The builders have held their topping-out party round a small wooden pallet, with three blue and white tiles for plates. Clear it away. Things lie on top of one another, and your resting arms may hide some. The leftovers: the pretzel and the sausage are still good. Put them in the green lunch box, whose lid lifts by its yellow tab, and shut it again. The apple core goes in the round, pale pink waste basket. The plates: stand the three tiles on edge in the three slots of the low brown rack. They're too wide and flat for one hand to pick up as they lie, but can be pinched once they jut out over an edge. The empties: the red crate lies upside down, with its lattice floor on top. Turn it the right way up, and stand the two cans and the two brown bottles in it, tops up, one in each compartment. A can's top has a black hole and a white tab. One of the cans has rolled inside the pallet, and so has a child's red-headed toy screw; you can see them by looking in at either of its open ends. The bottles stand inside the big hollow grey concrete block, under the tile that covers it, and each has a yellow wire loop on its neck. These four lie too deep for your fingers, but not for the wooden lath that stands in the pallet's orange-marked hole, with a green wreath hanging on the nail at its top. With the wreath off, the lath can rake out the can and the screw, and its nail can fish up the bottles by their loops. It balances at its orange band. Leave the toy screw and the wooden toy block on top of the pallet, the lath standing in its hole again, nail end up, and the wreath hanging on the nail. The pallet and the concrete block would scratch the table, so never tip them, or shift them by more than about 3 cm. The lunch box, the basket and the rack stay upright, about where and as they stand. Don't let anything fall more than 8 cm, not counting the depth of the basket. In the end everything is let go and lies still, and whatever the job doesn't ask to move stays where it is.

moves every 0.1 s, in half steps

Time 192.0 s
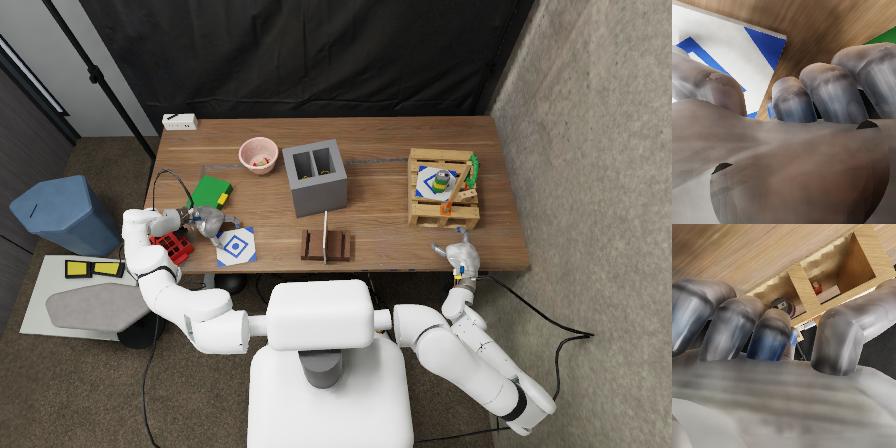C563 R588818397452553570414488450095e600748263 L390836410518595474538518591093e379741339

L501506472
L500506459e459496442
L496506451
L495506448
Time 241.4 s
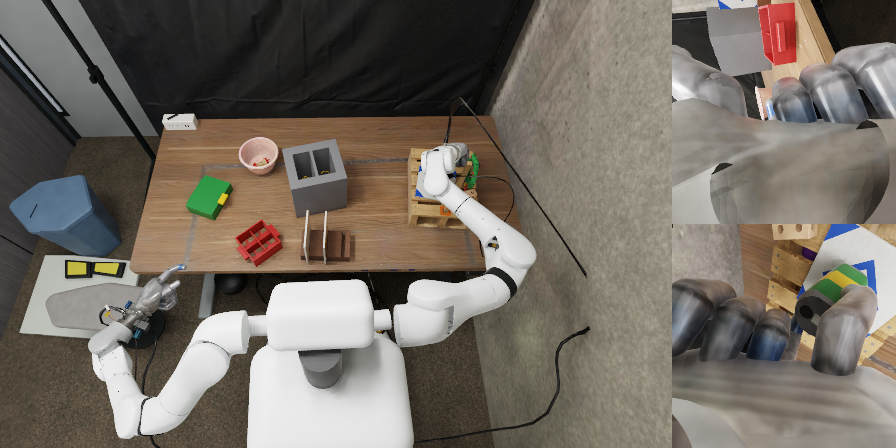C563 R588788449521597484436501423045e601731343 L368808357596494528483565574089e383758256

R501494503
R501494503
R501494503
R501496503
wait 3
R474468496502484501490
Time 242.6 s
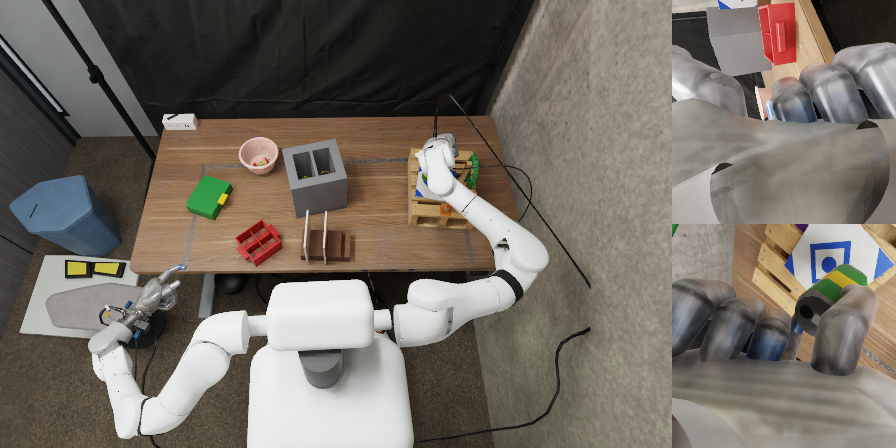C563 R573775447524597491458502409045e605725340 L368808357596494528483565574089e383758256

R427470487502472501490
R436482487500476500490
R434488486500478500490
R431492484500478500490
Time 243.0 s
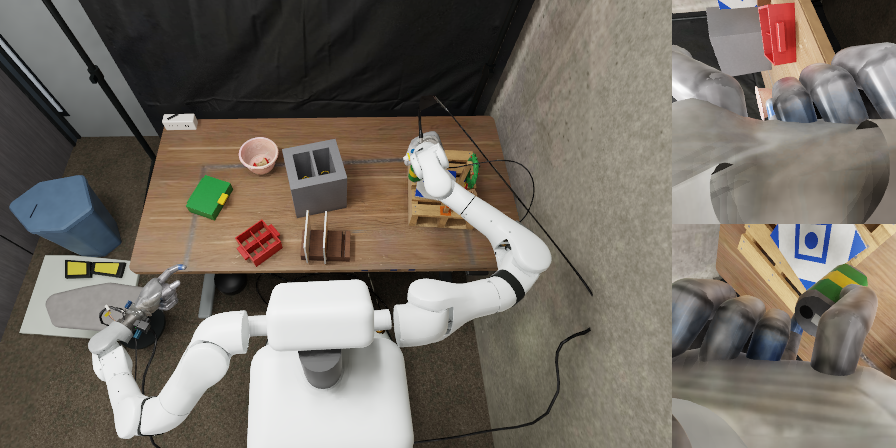C563 R561771444526596495474502404045e605724339 L368808357596494528483565574089e383758256

R427496483499476502490
R423500483499476502490
R424502484502478501490
R421504481502478501490
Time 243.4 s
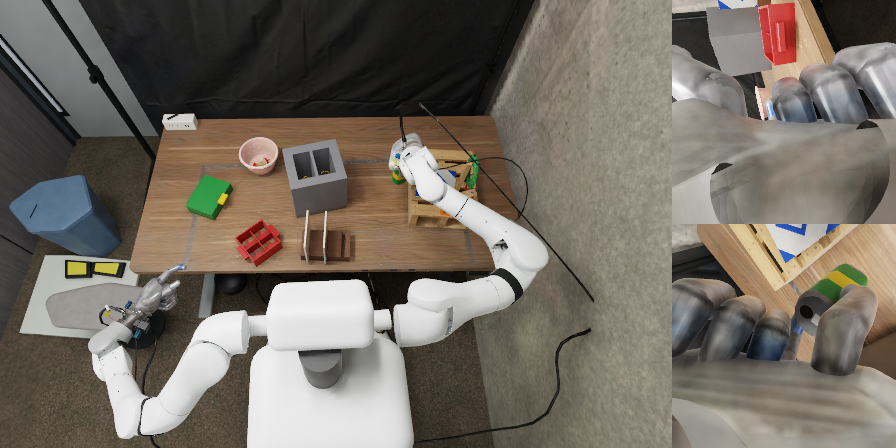C563 R546770441526597500489503401045e604725341 L368808357596494528483565574089e383758256

R422508479499476502490
R422510479497476501490
R422510479498478499490
R450508486500486500490
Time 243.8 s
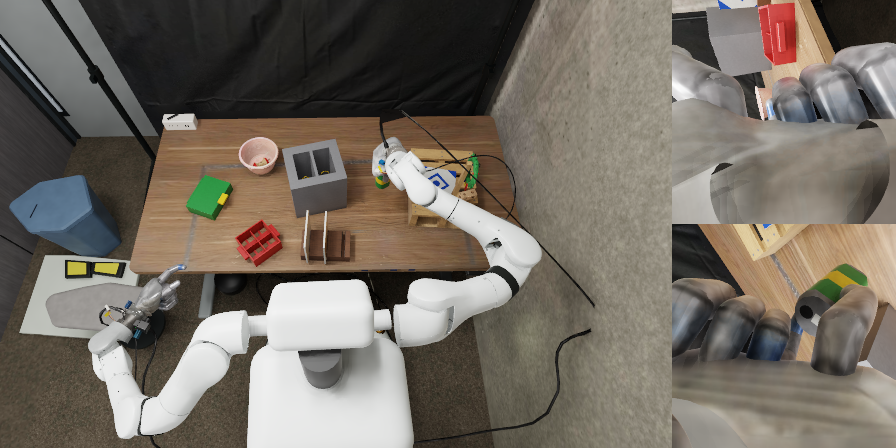C563 R533771437526597504504503400045e602727344 L368808357596494528483565574089e383758256

R448508485499486502490
R438508483500482500490
R420510478498476499490
R450508486497484501490e491496516
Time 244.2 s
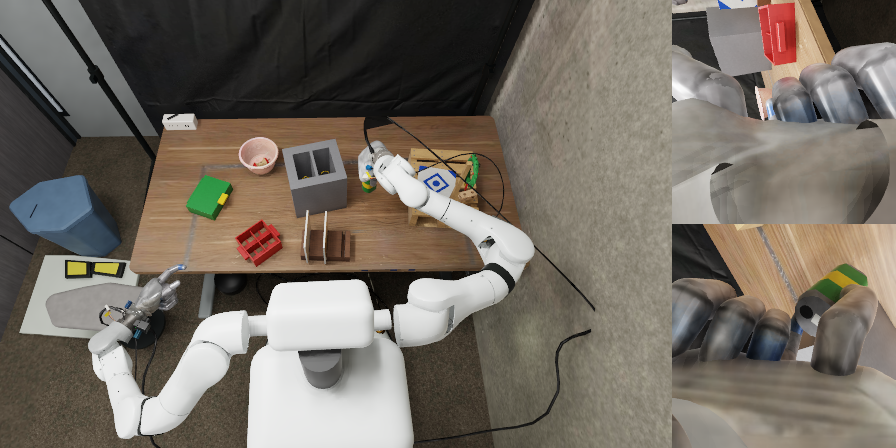C563 R521772434525597507516503401045e599729347 L368808357596494528483565574089e383758256

R452506486499486502490e491494516
R441506484500484500490
R422510479500478500490
R450508486500484500490
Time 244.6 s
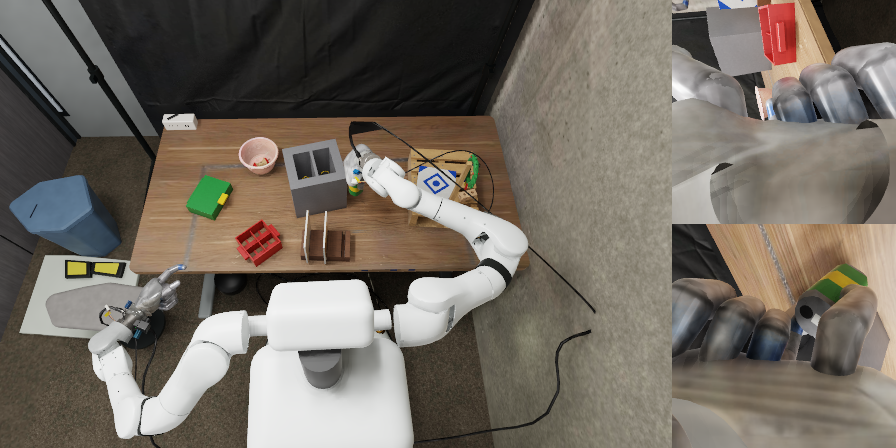C563 R510773432524597510527503404045e596730351 L368808357596494528483565574089e383758256

R452506486500486500490
R438506483498482499490
R423510477498476499490
R453508487497486501490
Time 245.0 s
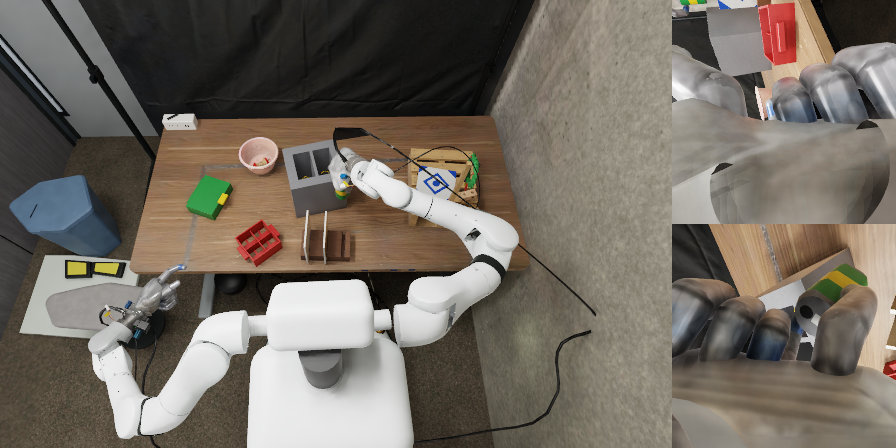C563 R499774429523597513538503408045e592731355 L368808357596494528483565574089e383758256

R453508487499488502490
R439508486500482500490e477496525
R421510476500476500490e468496530
R453506487498486499490
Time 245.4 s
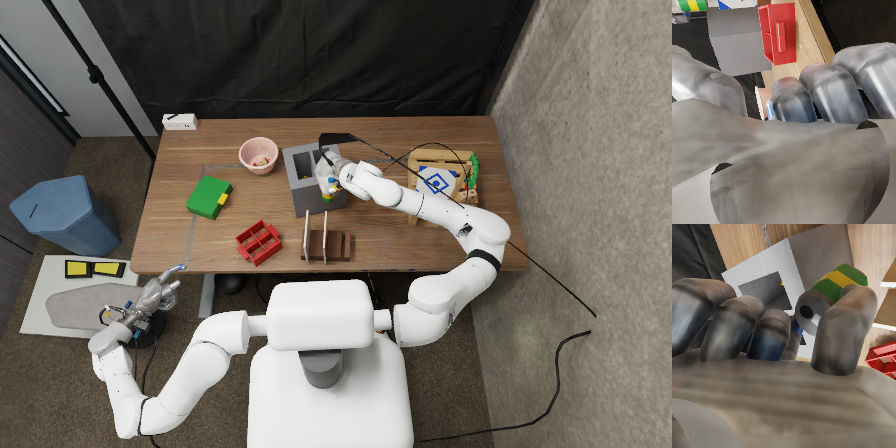C563 R488775426521597515549503413045e588731359 L368808357596494528483565574089e383758256

R453508487498486499490
R439508486500482500490
R423508477500478500490
R454508485498488499490
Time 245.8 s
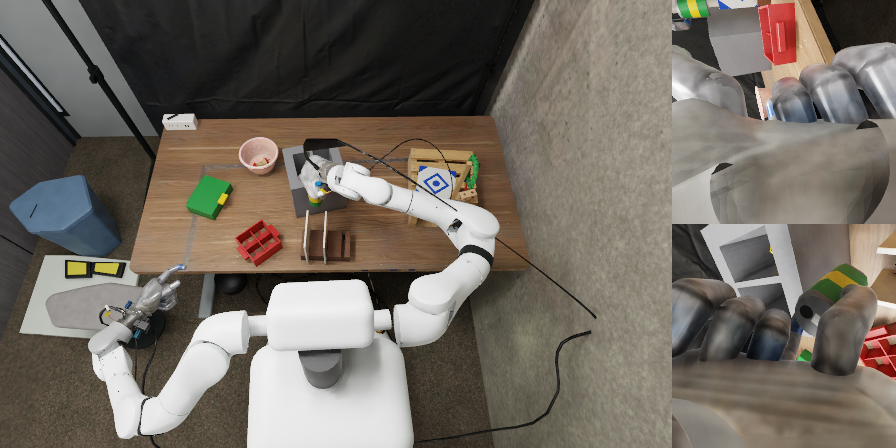C563 R477775423519597518558503419045e582732363 L368808357596494528483565574089e383758256

R455508488498486499490
R441510486500482500490
R422512479500478500490
R454510485498488499490
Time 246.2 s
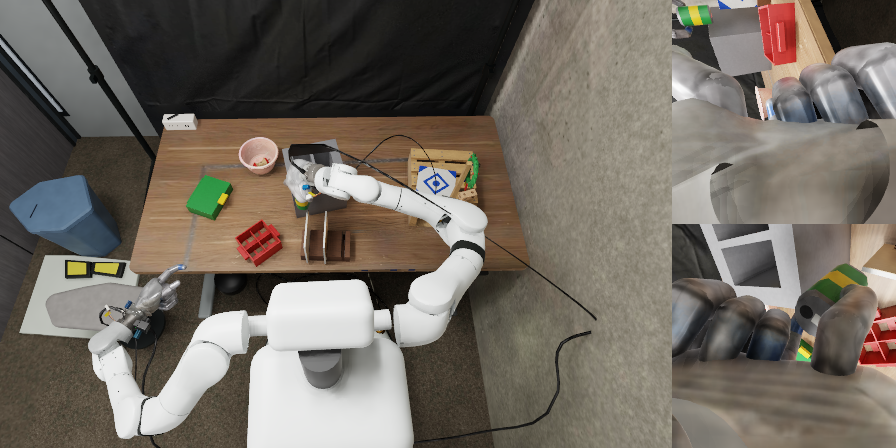C563 R465777421517596520567503426045e575732367 L368808357596494528483565574089e383758256

R457512489498488499490
R443516487500484500490
R427518478500478500490
R430524480498480499490
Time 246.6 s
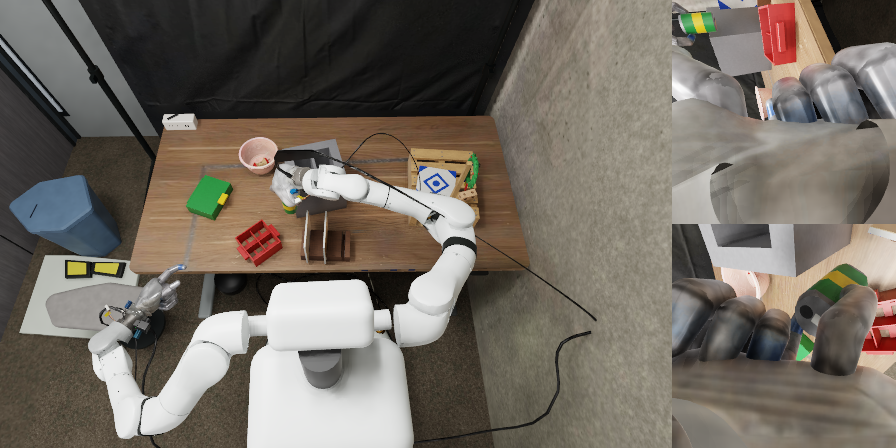C563 R454779418514596522576504435045e568733370 L368808357596494528483565574090e383758256

R431528484498482499490
R433528485498482499490
R437536485500482500490
R440542488500484500490
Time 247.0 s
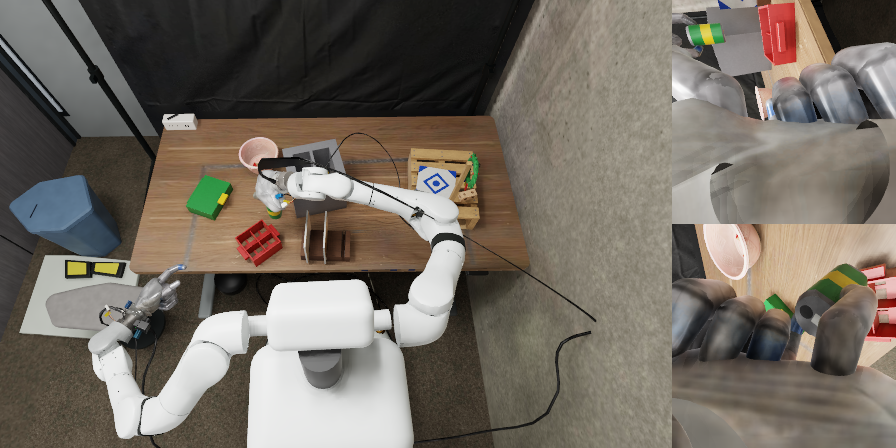C563 R441784416511596524583504445045e559734373 L368808357596494528483565574090e383758256

R441548484499486497490
R443550485499486497490
R449550488498486499490
R458548491498490499490
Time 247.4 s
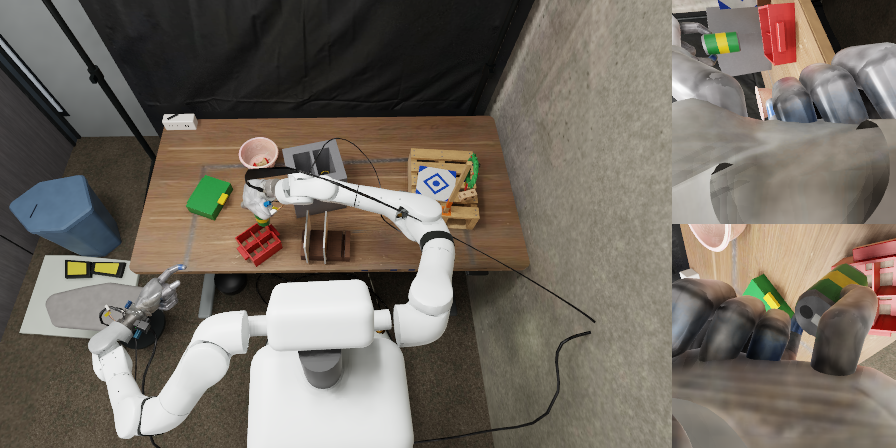C563 R430793414509596525588504453045e549735373 L368808357596494528483565574090e383758256

R466540493498492499490
R475536492
R485534494
R492532494499498497490
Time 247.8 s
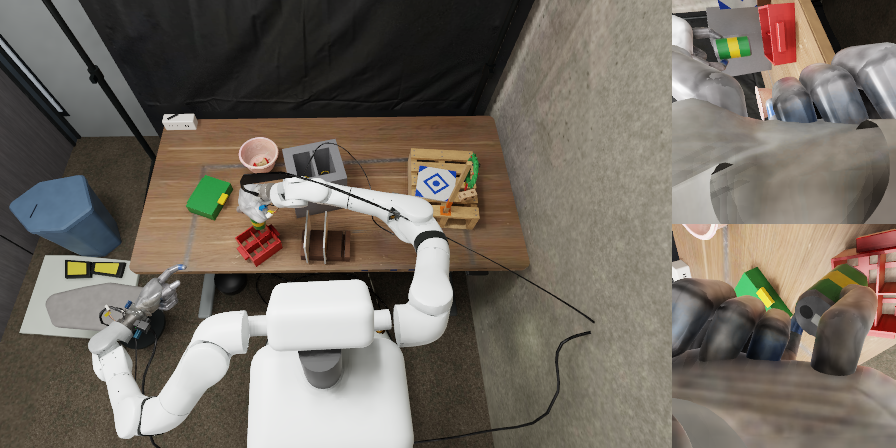C563 R426798413508596525589504455045e545737373 L368808357596494528483565574090e383758256

R492526492
R492520492
R492520492500498500490
R492520494
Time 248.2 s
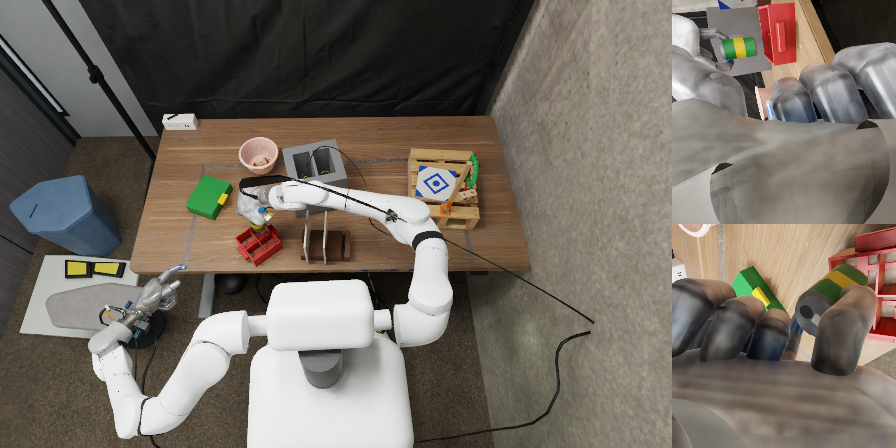C563 R424802413509596526590503456045e543738373 L368808357596494528483565574090e383758256

R492520492498498499490
R492516492
R494510493
R498508495
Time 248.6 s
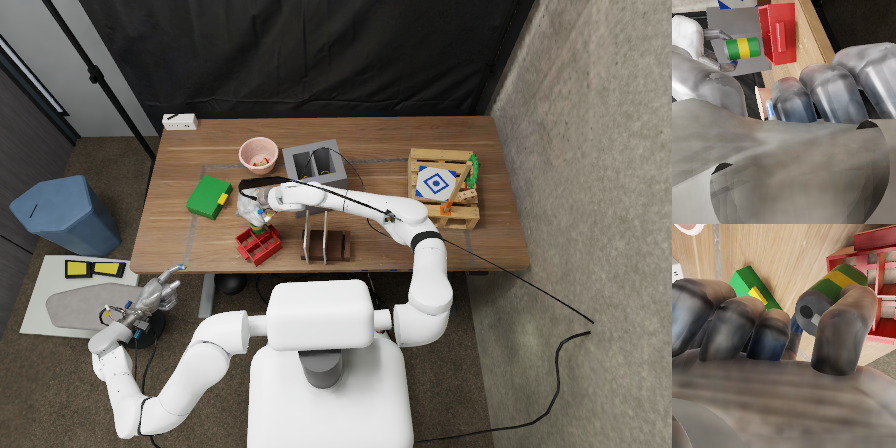C563 R424803413509596525590503457045e542738373 L368808357596494528483565574090e383758256

R498506495
R498506495
R498504495
R497504492
R498504495
R499502497
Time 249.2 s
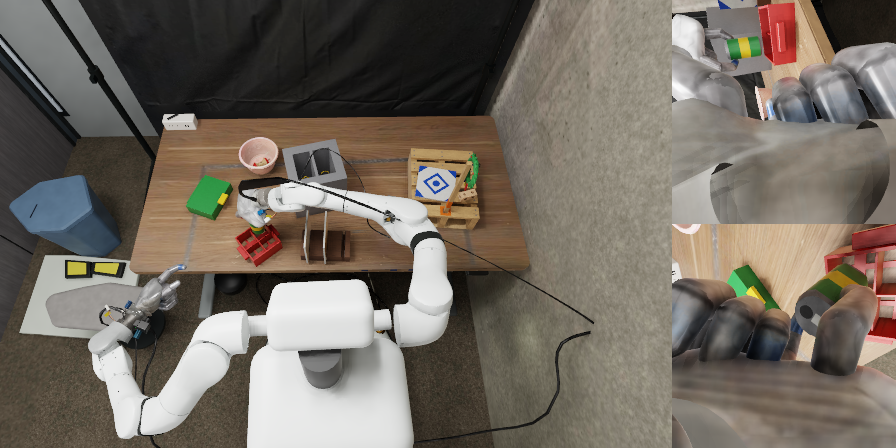C563 R423804412509596525590503457045e542738373 L368808357596494528483565574090e383758256

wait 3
R501504498
R501510498501498498490
R501520498
R500524500
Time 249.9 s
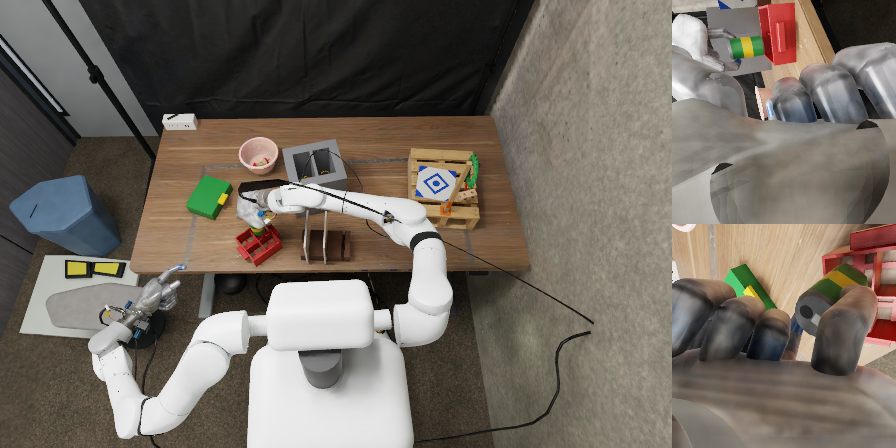C563 R423806412509596525591502458045e541739372 L368808357596494528483565574090e383758256

R502522501
R502516501
R501508509
R502504516
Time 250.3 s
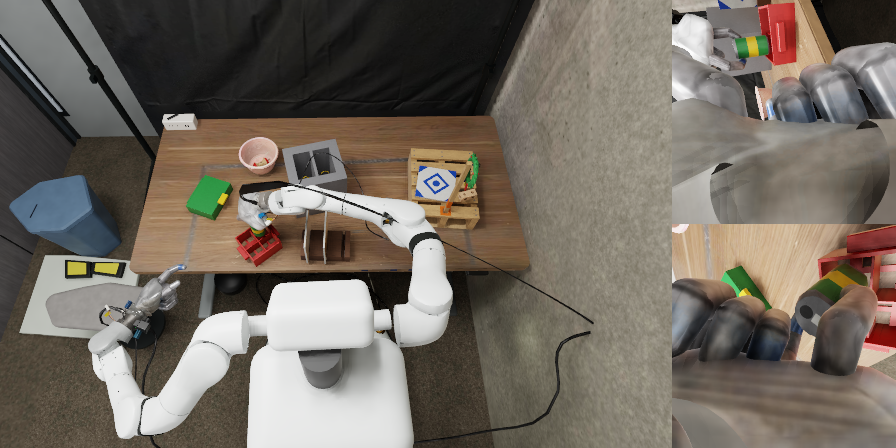C563 R423809413509596525591502458045e541740372 L368808357596494528483565574090e383758256

R503512514
R502518510
R502532501
R502540496
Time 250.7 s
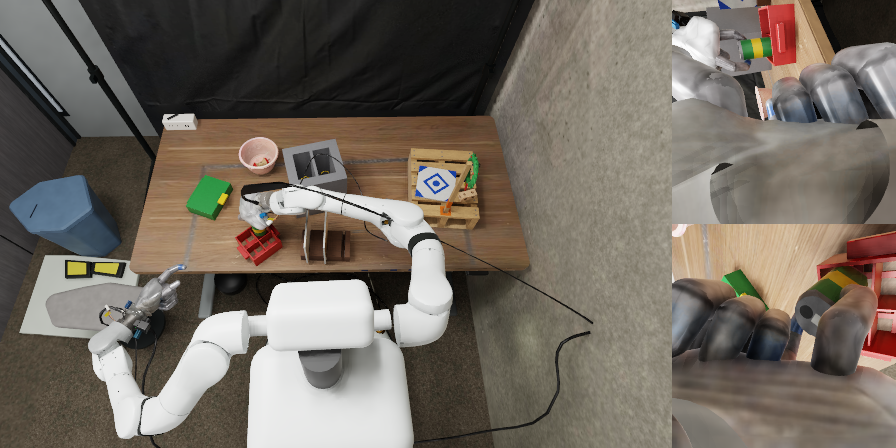C563 R423812414509596526591503458045e540740372 L368808357596494528483565574090e383758256

R502546496
R502544496
R503528499
R503512499
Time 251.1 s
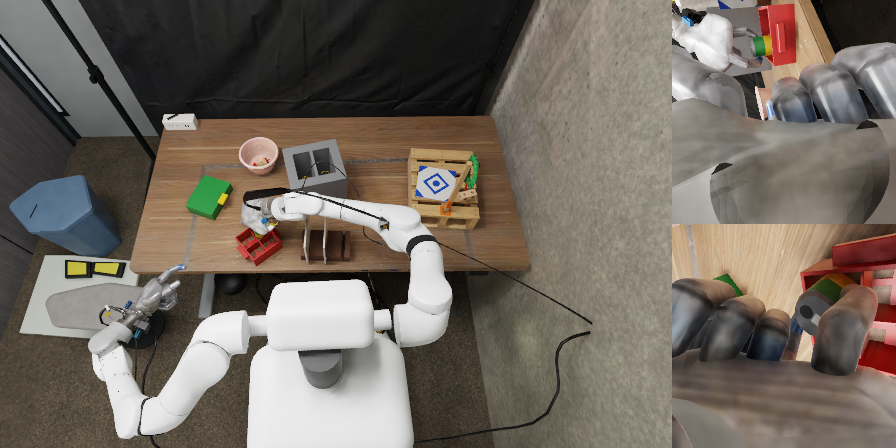C563 R424820413509596525591502458045e539743370 L368808357596494528483565574090e383758256

R499500502500502500519
R499498502500502500519
R500498500500500500516
hold
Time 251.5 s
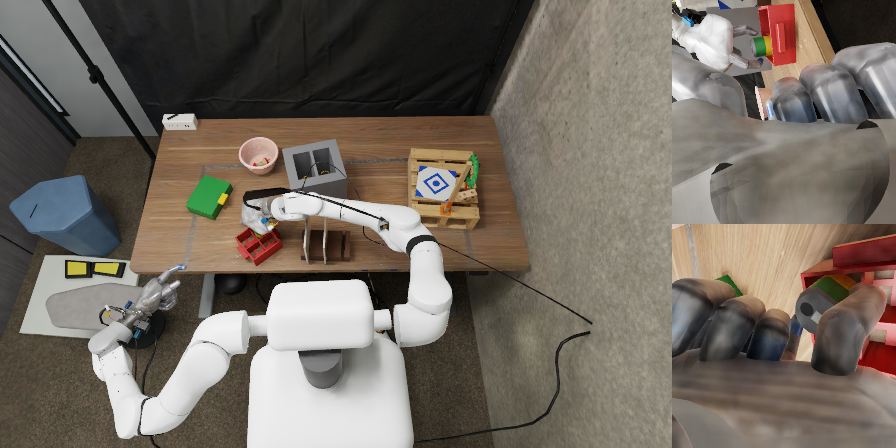C563 R424820414510596525591502458058e539743370 L368808357596494528483565574090e383758256

hold
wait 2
R499480502
R500460500
R500446504
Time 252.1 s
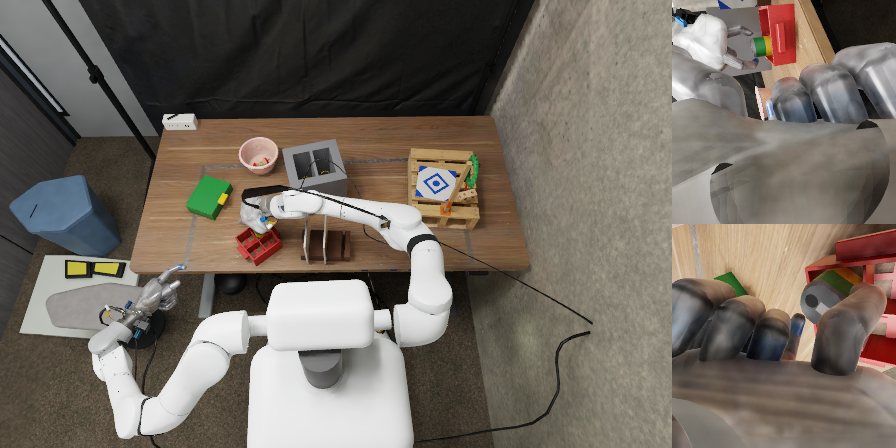C563 R424815413510596525591502458058e539742371 L368808357596494528483565574090e383758256

R500444504
R500466504
R499486502
R504502502
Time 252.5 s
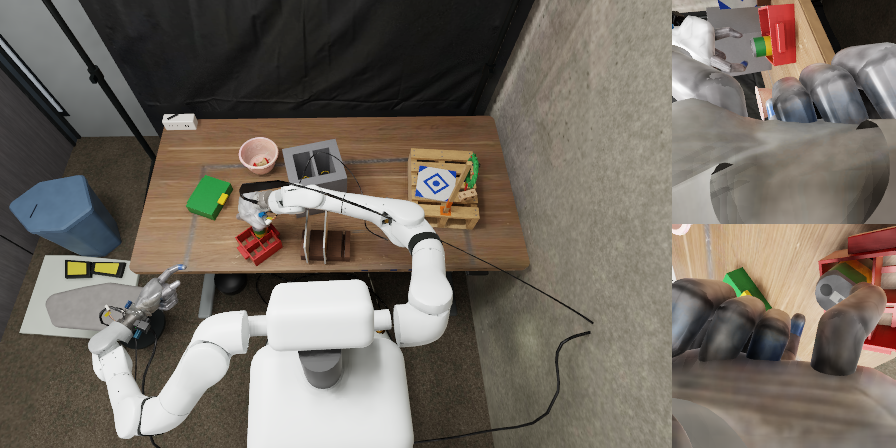C563 R423810413509596525591502458058e541739372 L368808357596494528483565574090e383758256

R504502502
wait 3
R521466524501510498500
R542428545502522496500
R545400564505526498506
R542396561505526498506
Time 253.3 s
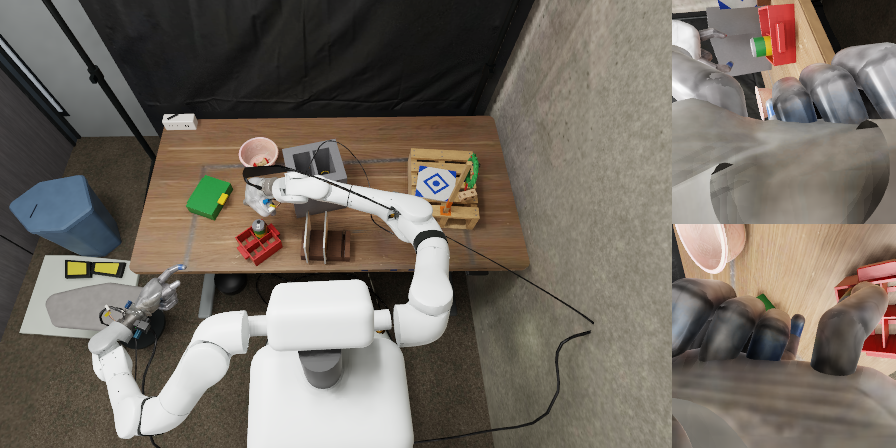C563 R432798422516596524583499445062e545735374 L368808357596494528483565574090e383758256

R544402557505526498506
R545402560505526498500
R548410561505526498505
R549414564505528498500
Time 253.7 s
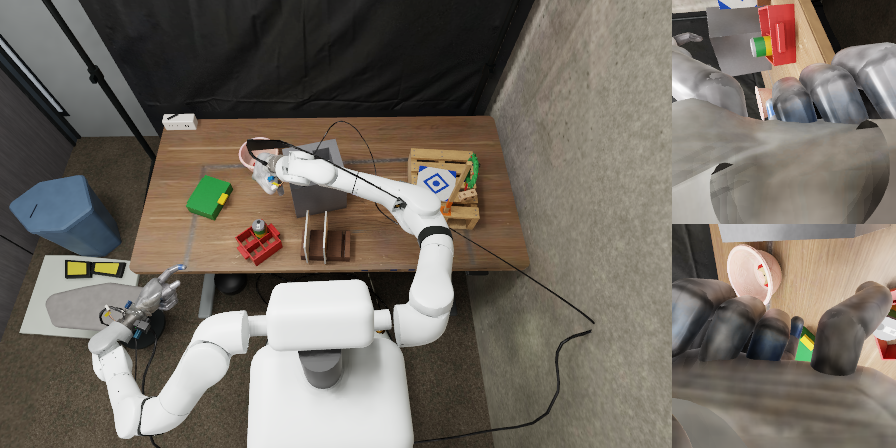C563 R442780433523595522572499430068e548729376 L368808357596494528483565574090e383758256

R546434560503526497506
R541450554503524497505
R537464548503520497500
R538472548503520497500
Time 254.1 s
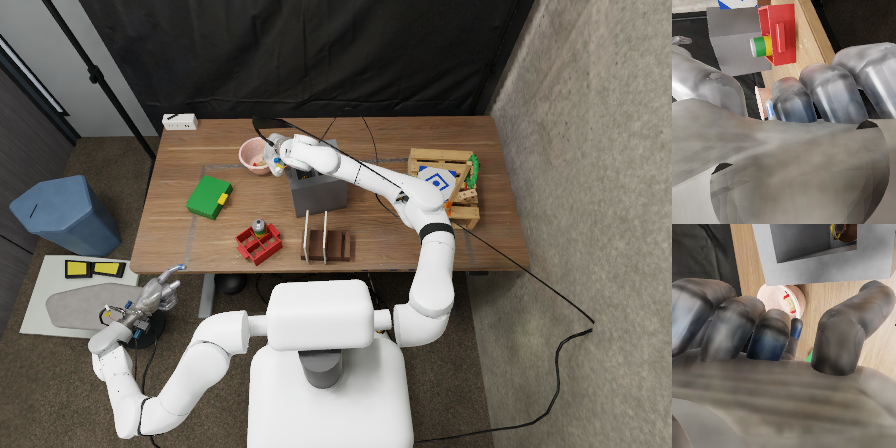C563 R451772444529594520559498420072e548724377 L368808357596494528483565574090e383758256

R544478555503524497500
R541484552503524497500
R540494549503524497508
R541502552503524497508
